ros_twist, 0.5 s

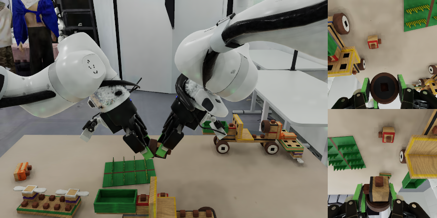R 475 -20 175, 1 49 -87, -100 0 -1, 43. L 469 12 171, 1 -51 -86, 100 1 1, 51. Camera -138 -20 528, 93 -1 -36, -1 -100 0

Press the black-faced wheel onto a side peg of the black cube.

right_twist: {linear: {x: 0.007, y: -0.040, z: 0.069}, angular: {x: 0.00, y: 0.15, z: -0.05}}
right_gripper: {position: 0.058}
left_twist: {linear: {x: 0.002, y: -0.001, z: 0.000}, angular: {x: -0.02, y: -0.06, z: -0.08}}
left_gripper: {position: 0.011}
